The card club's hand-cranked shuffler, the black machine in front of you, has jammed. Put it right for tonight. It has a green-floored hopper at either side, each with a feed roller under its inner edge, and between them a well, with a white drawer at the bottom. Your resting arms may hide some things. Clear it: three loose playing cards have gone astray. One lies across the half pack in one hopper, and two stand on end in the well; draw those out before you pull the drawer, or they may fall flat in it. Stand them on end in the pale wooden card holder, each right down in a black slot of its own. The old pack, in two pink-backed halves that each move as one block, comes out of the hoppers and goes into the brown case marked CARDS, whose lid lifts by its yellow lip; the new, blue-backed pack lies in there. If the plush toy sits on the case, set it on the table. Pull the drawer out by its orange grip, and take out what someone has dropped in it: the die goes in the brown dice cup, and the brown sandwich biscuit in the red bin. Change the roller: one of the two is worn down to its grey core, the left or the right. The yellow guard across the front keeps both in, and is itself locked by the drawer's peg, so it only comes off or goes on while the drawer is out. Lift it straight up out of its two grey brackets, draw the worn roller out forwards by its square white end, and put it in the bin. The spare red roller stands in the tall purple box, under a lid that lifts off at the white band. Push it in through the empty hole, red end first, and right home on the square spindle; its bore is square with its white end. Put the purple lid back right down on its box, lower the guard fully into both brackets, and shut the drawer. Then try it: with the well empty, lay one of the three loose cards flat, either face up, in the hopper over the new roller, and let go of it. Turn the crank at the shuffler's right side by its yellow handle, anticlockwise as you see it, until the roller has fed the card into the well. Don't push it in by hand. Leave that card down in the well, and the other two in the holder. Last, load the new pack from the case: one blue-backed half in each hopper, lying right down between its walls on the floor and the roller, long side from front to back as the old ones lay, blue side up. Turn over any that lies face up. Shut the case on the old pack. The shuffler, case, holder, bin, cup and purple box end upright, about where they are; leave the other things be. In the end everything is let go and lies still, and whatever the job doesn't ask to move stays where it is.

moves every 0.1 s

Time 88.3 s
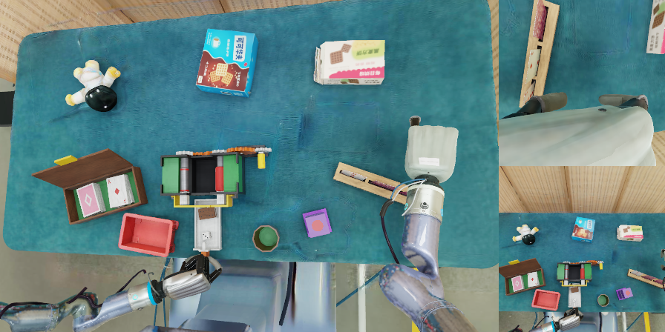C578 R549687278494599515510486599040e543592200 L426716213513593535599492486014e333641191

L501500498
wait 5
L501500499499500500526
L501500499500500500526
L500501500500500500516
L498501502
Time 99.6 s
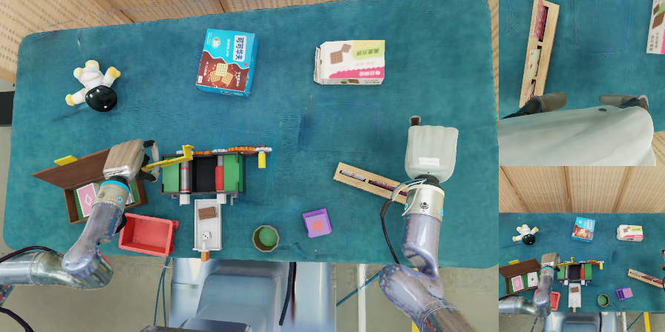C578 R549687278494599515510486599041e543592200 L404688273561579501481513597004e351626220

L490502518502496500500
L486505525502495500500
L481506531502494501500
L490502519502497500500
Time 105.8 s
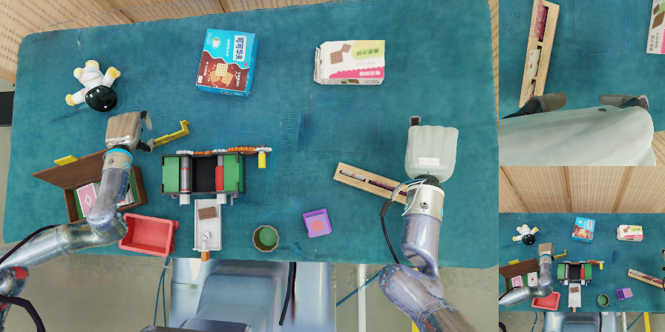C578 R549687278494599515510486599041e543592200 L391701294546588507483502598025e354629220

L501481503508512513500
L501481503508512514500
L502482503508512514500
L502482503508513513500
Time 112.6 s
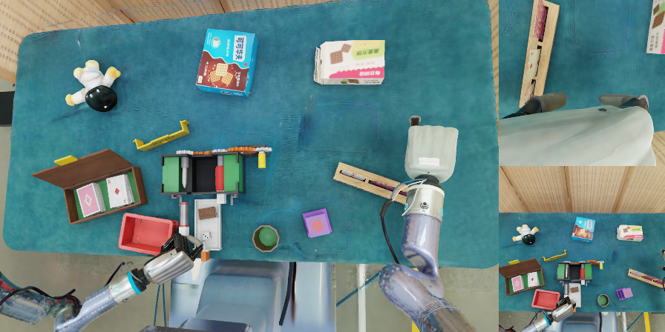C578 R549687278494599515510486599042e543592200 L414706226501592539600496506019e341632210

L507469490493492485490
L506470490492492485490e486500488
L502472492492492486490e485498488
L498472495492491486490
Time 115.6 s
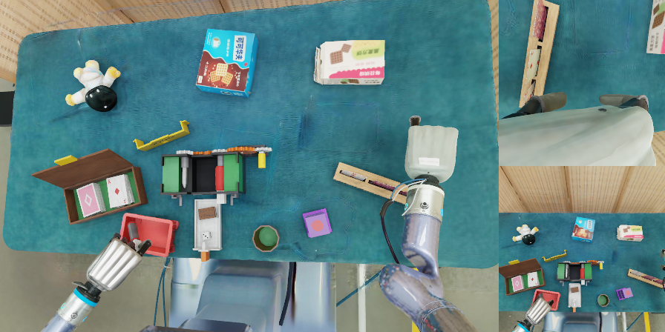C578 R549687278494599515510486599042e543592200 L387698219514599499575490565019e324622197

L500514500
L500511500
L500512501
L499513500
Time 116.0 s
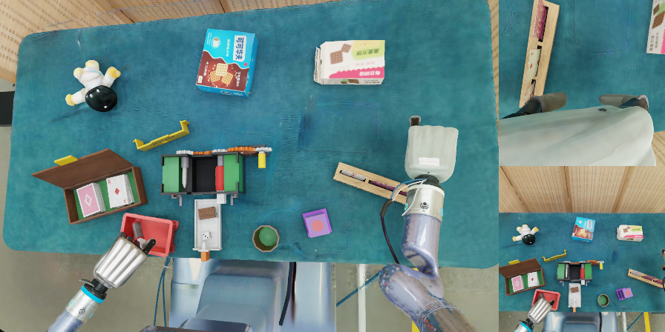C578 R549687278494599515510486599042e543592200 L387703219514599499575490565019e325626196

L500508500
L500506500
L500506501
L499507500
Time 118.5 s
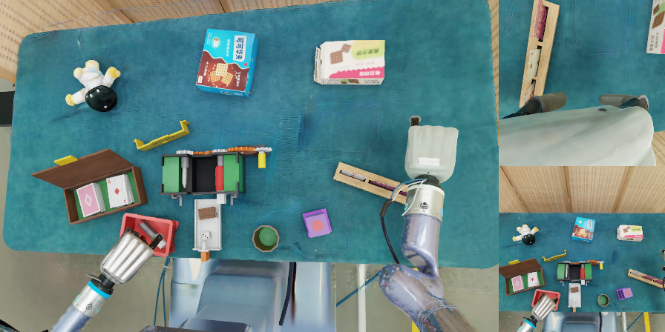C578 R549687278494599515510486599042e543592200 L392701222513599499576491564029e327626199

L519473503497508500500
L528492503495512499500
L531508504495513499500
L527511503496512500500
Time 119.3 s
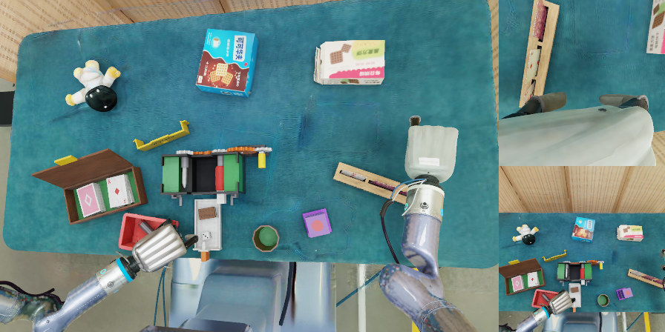C578 R549687278494599515510486599042e543592200 L414703225512597481593495538030e341615218

L526513503496511500500
L523511503497510501500
L518508501498508500500
L510510501499505500505
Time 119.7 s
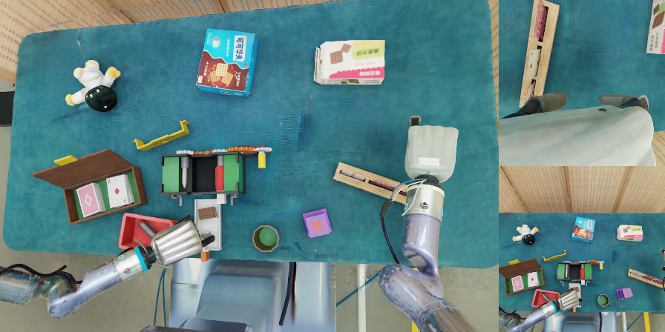C578 R549687278494599515510486599042e543592200 L422707226510596476596497527031e347614222

L506512500
L504510499
L504508499499501500500
L503507499
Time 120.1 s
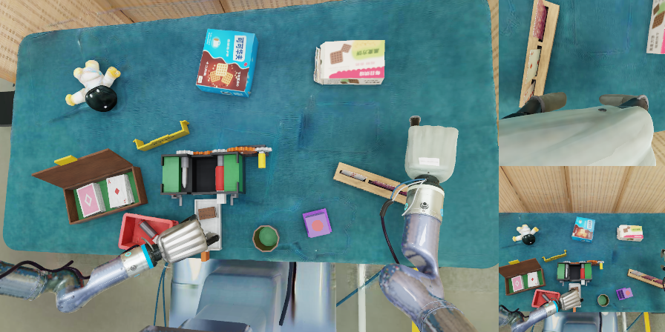C578 R549687278494599515510486599042e543592200 L424711226509596475597497525032e349616223

L503506500500502500500
L504506499
L503506499
L503505498
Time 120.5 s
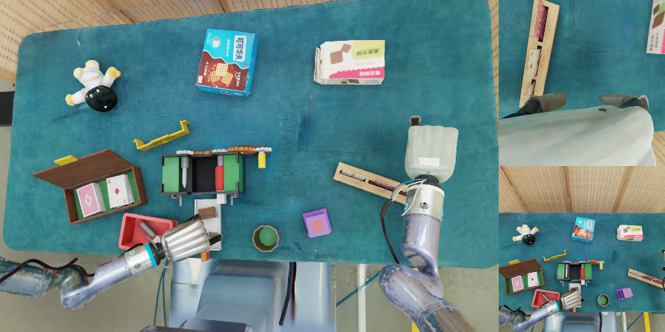C578 R549687278494599515510486599042e543592200 L425714226509596475597497524032e350618222

L501502499
hold
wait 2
L500507499
L500513499
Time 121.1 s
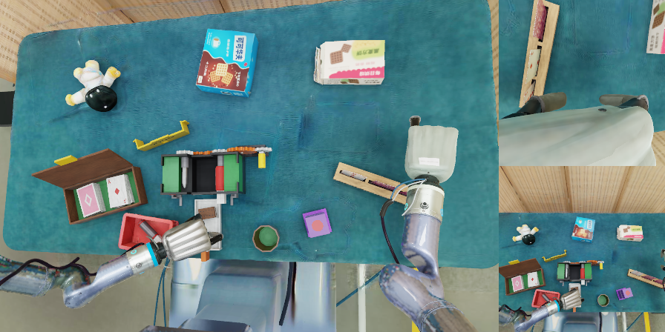C578 R549687278494599515510486599042e543592200 L425715226509596475597497524032e350619222

L500514499
L501512499
L500507499499500500472
L500503498499500500472
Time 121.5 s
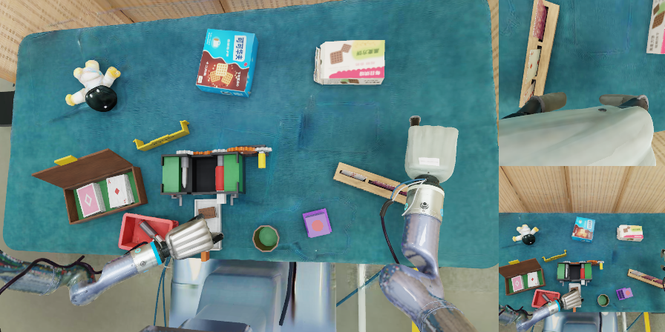C578 R549687278494599515510486599042e543592200 L425720226509596474597497524018e351623221

L500501499500500500491
L500500499500500500492
L500500500500500500492
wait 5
L501488500
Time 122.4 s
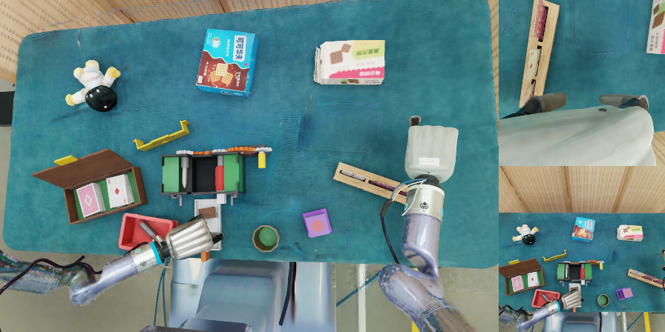C578 R549687278494599515510486599042e543592200 L425719226509596474597497524018e351622222

L501476500
L517472504500505498490
L531475508500509497490
L537481507501511498490
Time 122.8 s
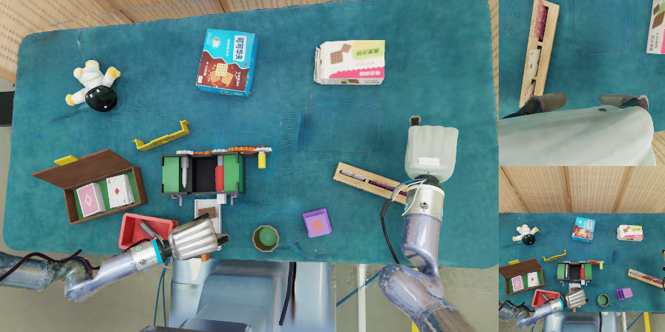C578 R549687278494599515510486599042e543592200 L433709227509596473599495516018e355614225

L535488506501510499490
L533491505501510499490
L533491502501510499490
L534490500501510499490
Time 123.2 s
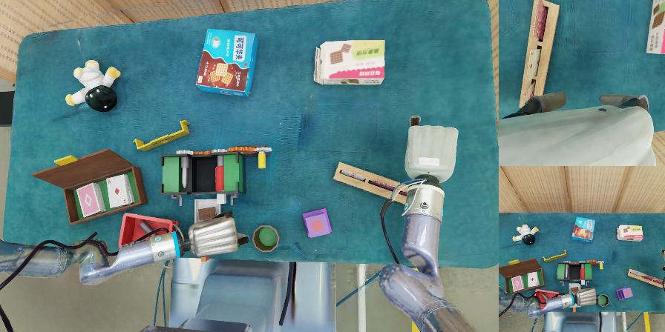C578 R549687278494599515510486599042e543592200 L447705229507596472600494502018e364610229

L534490499501509499490
L532491498501508499490
L528492496501508500490
L524493496501507500490
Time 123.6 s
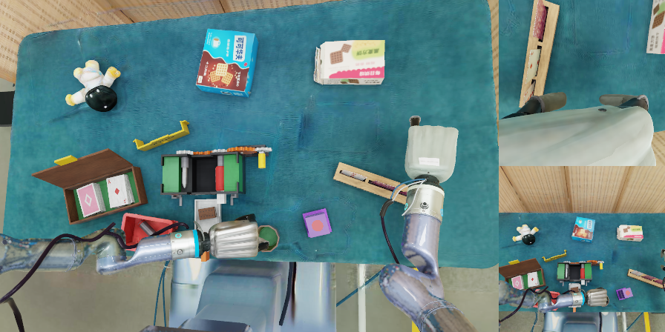C578 R549687278494599515510486599042e543592200 L459702228504596472599493491018e373607230

L520493497501505500490
L513495498501503500490
L509502499500502500490
L507507499500502500490
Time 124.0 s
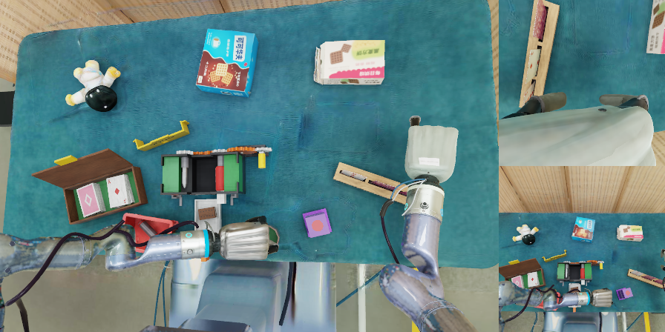C578 R549687278494599515510486599042e543592200 L464701227503596472599493487018e377607230

L507506498
L506505498
L505505499500501500490
L505505499499502500490
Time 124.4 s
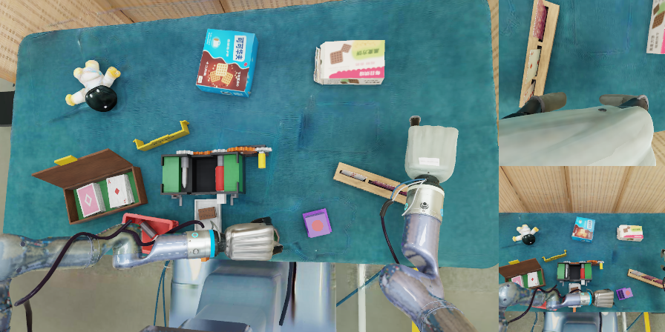C578 R549687278494599515510486599042e543592200 L466703226503596471599493485018e380609230

L505505499
L503504500
L502502499
hold
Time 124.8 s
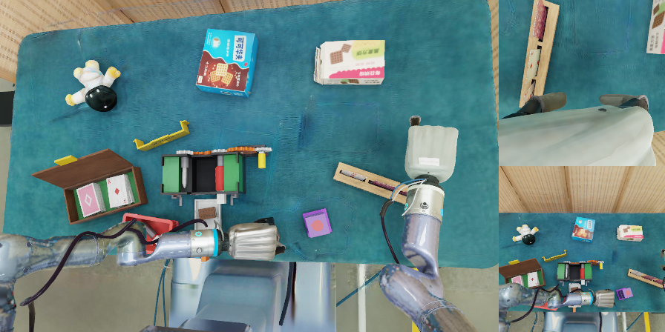C578 R549687278494599515510486599042e543592200 L467705226503596471598493484018e381610230

hold
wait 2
L500504501
L500508501
L499508501
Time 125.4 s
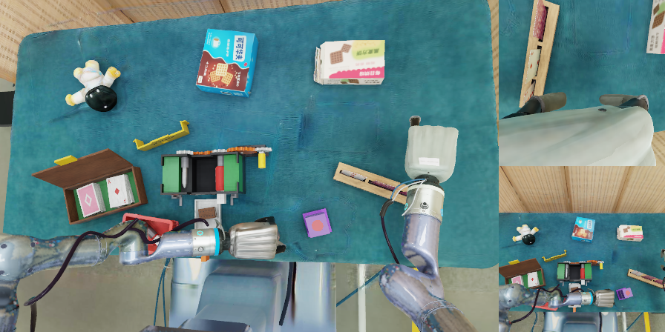C578 R549687278494599515510486599042e543592200 L467707227502596472598493484018e382612229

L500506500
L500505500
L500506499
L500507500
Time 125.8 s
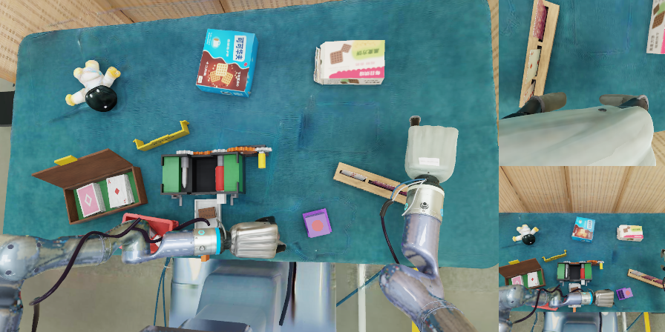C578 R549687278494599515510486599042e543592200 L467709227502596472598493484018e382614229

L500506500
L500502500501501499515
L500500500501500499515
L500500500500500500509
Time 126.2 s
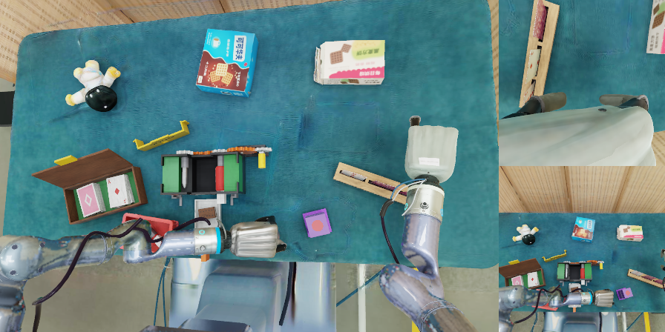C578 R549687278494599515510486599042e543592200 L467710227503596473598493484023e382615228

hold
hold
hold
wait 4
R494500502500498501500e500500501
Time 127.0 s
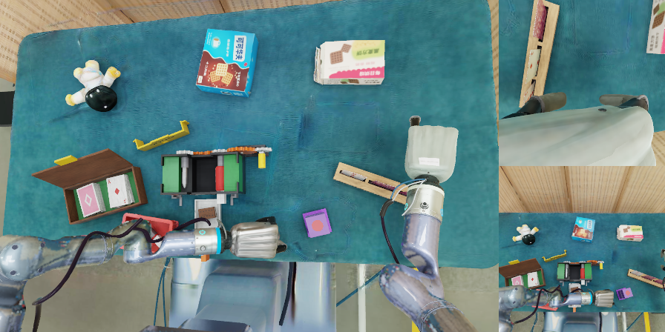C578 R549687278494599515510486599042e543592200 L467710227503596472598493484024e382615228

R476500508499494504500e497498504
R451499516499488506500e493497509
R427496520498482508500e489495514
R406494517496477509500e485493517
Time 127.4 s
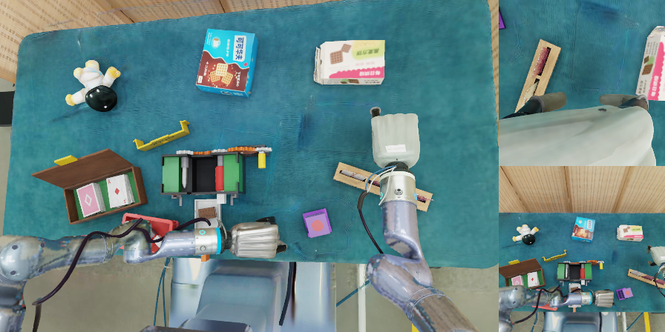C578 R526686284482598509492489599042e539590205 L467710227502596472598493484024e382615228

R390493508494472509500e481491519
R382491497493469508500e478490520
R381491482491466505500e474488521
R386490467490465502500e471486520
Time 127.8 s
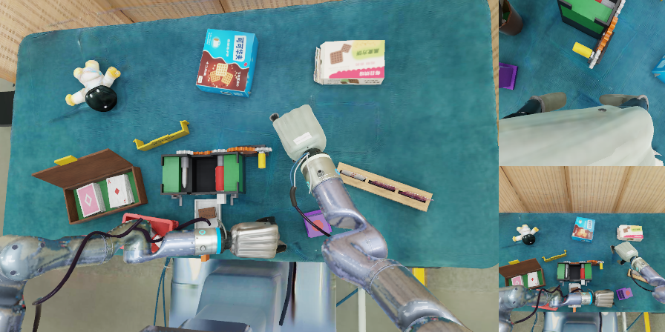C578 R478682281472595487450497586042e530586213 L467710227502596472598493484024e382615228

R398490455490464497500e468484518
R413492447491465492500e466483516
R432495445494466487500e465483513
R449496446495470485500e464482510
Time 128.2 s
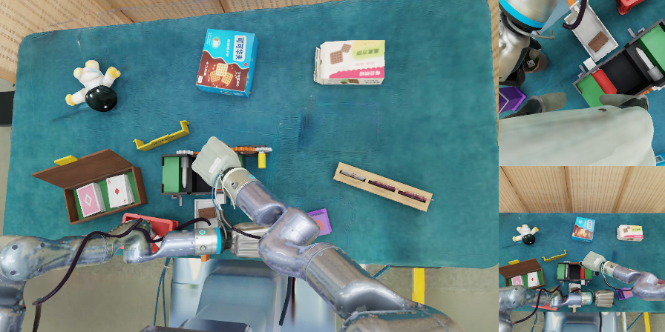C578 R444679260496594467416515553042e516579219 L467710227502596472598493484024e382615228

R466496453499473482500e464482506
R479495463502476481500e466482503
R491495477507477479500e471486501
R494492484507484482500e471486499
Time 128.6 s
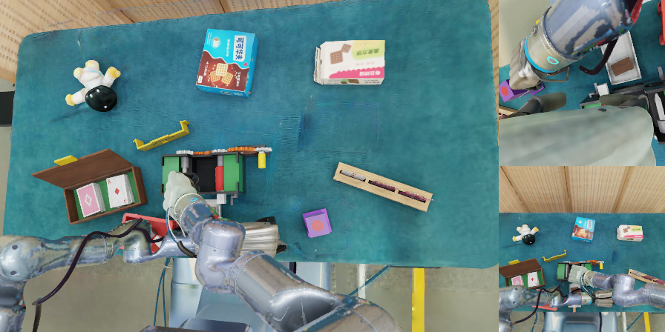C578 R437677247528592472411535527042e503572220 L467710227502596472598493484024e382615228

R495489492510486484500e473486496
R497488498510489486500e477488496
R497489502509492489500e481490496
R498491503507495493500e487493496
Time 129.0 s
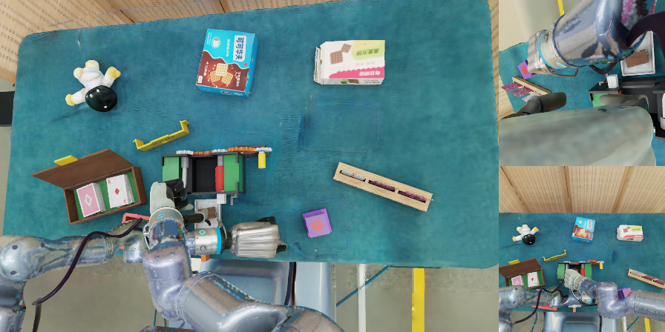C578 R435672246550586491416551519042e493567219 L467710227502596472598493484024e382615228

R499494502505496496500e493496497
R500498500502498498500e497498499
hold
hold
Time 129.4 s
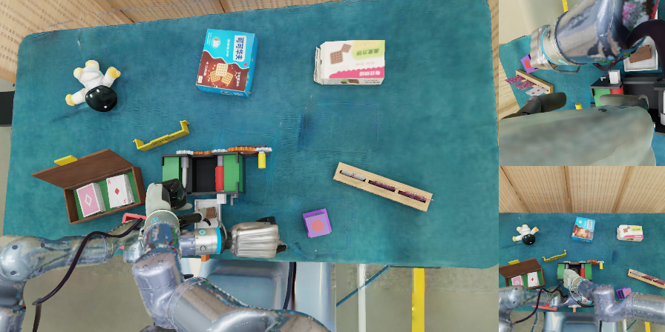C578 R435671246552585494417552519042e492566218 L467710227502596472598493484024e382615228

hold
hold
R500513500500500500515
R500526500500500500515
R501534500500499499532
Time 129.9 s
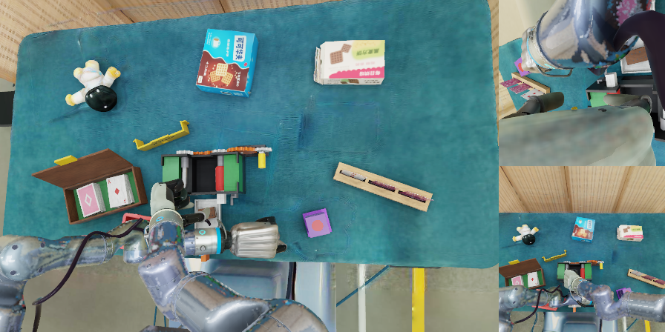C578 R434678246552585493417552520058e489570220 L467710227502596472598493484024e382615228

R500536500500498500528
R501537501501498500514
R501523501501499499505
R500521501501499500522
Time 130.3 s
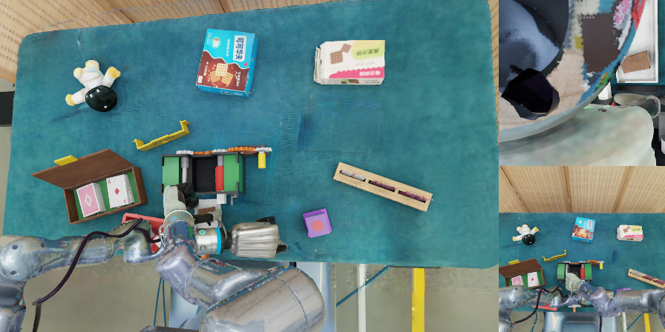C578 R435689245552585494417553519076e488579225 L467710227502596472598493484024e382615228

R499525502500500501522
R501527499500500499511
R500521500
R500512500
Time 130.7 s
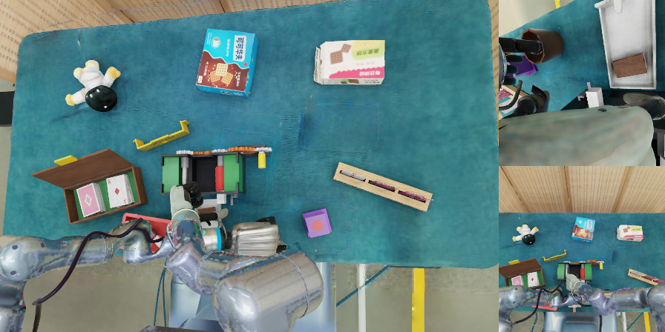C578 R435699246552585495417552519094e488589228 L467710227502596472598493483024e382615228

R500510500
R500511501
R500511500
R500509500
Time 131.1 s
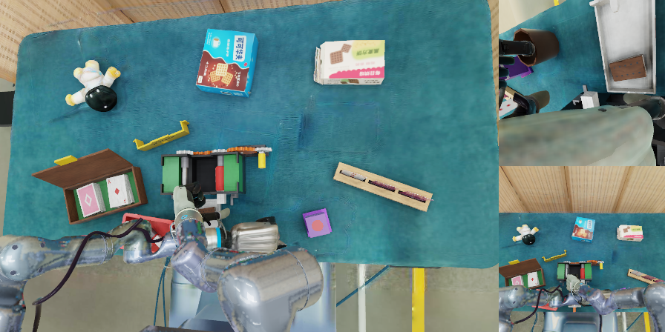C578 R435703246552585495417552519094e488593229 L467710227502596472598493483024e382615228

R500505500
hold
hold
hold
R500488503
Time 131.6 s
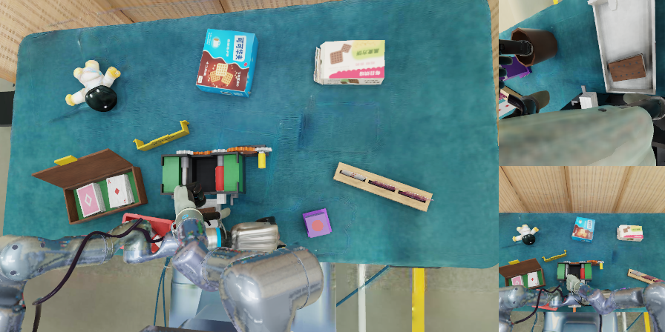C578 R435703246552585495417552519094e488593228 L467711227502596472598493483024e382615228

R500476506
R500470516
R501472520
R500479518
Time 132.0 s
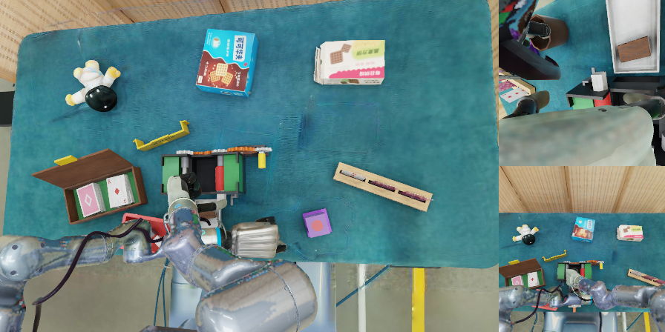C578 R435693252553585495417553519094e486582226 L467710227502596472598493483024e382615229

R498485519 L500487500
R500487524 L500475500
R499490516499503502500 L486482503505503498506
R498498501498504503500 L470495506510506497506
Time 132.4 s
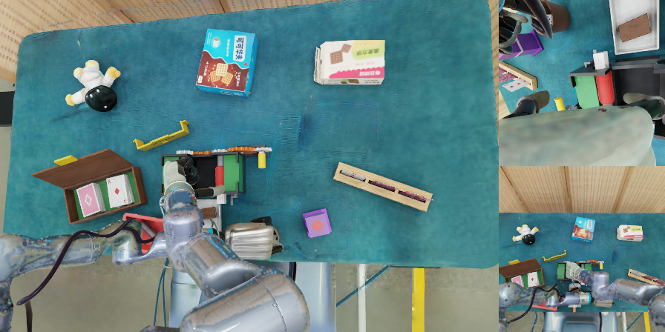C578 R435689259552585495417552519094e484578224 L464704228504597478598492480026e378610230

L470502504508505498500
L472502504509505497505
L468504505511506496505
L468507505510506497500
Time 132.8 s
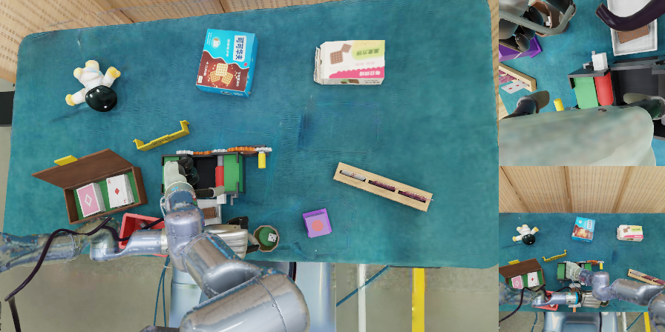C578 R435689259552586494416552519095e484578224 L451705230507599492595491470028e369611229

L469504506509506497506
L466502505509507498506
L464502506509507498505
L477501504506504499500
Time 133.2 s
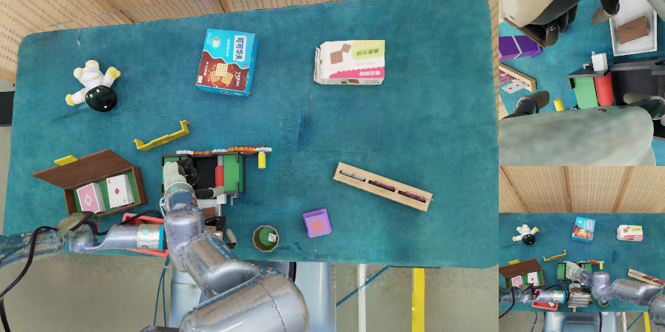C578 R435689259552586495416552519095e484578224 L438706233510599504592493461031e362612228

L477499502504505500506
L470495501504507500506
L463496503505508501500
L475497502503505501500
